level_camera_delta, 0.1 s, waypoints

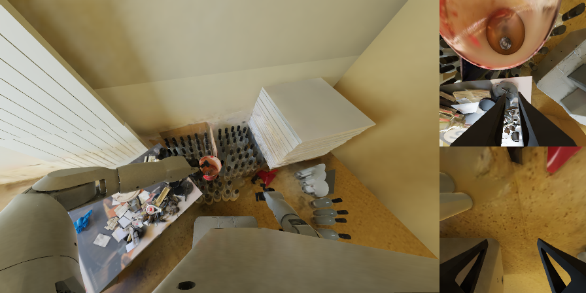R 380 1155 164, -1 100 0, 100 1 1, 89. L -144 840 261, 0 100 2, 63 1 -78, 21. Base. Camera 1003, 1 86 51, 100 -1 0

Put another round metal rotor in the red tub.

R500500500500500500499 L477509469498496501503 B500500500
